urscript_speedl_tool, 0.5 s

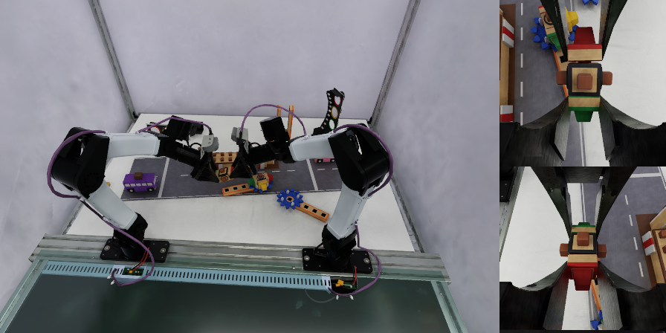R -64 682 697, -93 36 1, 1 0 100, 31. L -116 704 699, 87 49 -1, -2 0 -100, 31. Camera 819, -1 69 73, 100 1 0

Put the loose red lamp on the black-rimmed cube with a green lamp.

speedl(in_tool([-0.006, 0.019, -0.024, -0.09, -0.02, 0.06]), a=5) # right
rq_move(255) # right
speedl(in_tool([-0.073, 0.013, -0.011, 0.05, -0.24, -0.23]), a=5) # left
rq_move(255) # left
